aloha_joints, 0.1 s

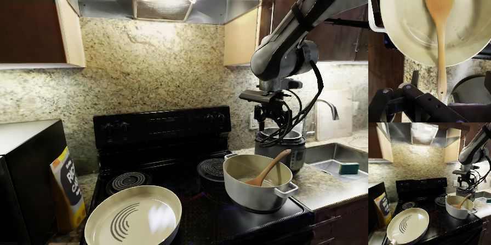R joints -19 -15 1 -143 -7 131 81, 429 -156 305, 0 -11 -99, 100 -6 1, 85. Camera -4 434 534, 86 -44 -26, -46 -89 -3
[-0.332, -0.255, 0.020, -2.488, -0.122, 2.292, 1.417, 0.97]

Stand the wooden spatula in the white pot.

[-0.320, -0.258, 0.007, -2.474, -0.086, 2.260, 1.373, 0.97]
